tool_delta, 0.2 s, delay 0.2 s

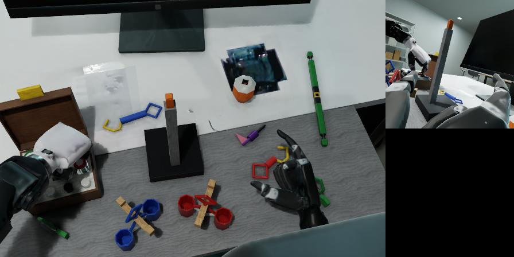R 141 720 324, -87 -37 32, 42 -24 87, 95, tips 3 63 175, 4 179 178, -7 91 119, -27 92 121, -46 95 119. L -236 800 352, -1 100 -2, 49 2 87, 25, tips 14 103 164, 16 153 170, 22 103 108, 41 105 108, 58 110 104. Camera 868, 0 88 48, 100 0 0

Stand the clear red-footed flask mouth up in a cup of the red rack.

R502498499501503506500 L496503457496500501489i500500500
